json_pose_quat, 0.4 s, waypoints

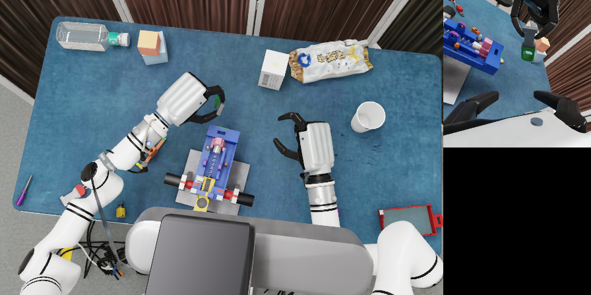R 452 -119 203, 32 84 -44, 84 -4 54, 43, tips -10 68 130, -9 132 136, -15 88 81, -33 87 76, -52 92 73. L 487 22 206, 12 -77 -63, 78 -32 54, 19, tips -7 77 136, -5 120 143, 6 89 89, 23 90 84, 42 97 82. Camera 197 -20 1105, 21 3 -98, 13 -99 0
{"right": {"position": [0.452, -0.119, 0.203], "rotation": [0.146, -0.511, -0.677, -0.508], "gripper": 0.043, "thumb": [-0.010, 0.068, 0.130], "index": [-0.009, 0.132, 0.136], "middle": [-0.015, 0.088, 0.081], "ring": [-0.033, 0.087, 0.076], "little": [-0.052, 0.092, 0.073]}, "left": {"position": [0.487, 0.022, 0.206], "rotation": [0.406, 0.800, 0.420, -0.137], "gripper": 0.019, "thumb": [-0.007, 0.077, 0.136], "index": [-0.005, 0.120, 0.143], "middle": [0.006, 0.089, 0.089], "ring": [0.023, 0.090, 0.084], "little": [0.042, 0.097, 0.082]}}

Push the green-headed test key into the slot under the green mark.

{"right": {"position": [0.450, -0.134, 0.208], "rotation": [0.154, -0.527, -0.634, -0.545], "gripper": 0.049, "index": [-0.009, 0.131, 0.136]}, "left": {"position": [0.465, -0.027, 0.224], "rotation": [0.456, 0.762, 0.419, -0.189], "gripper": 0.000, "thumb": [-0.007, 0.076, 0.136]}}
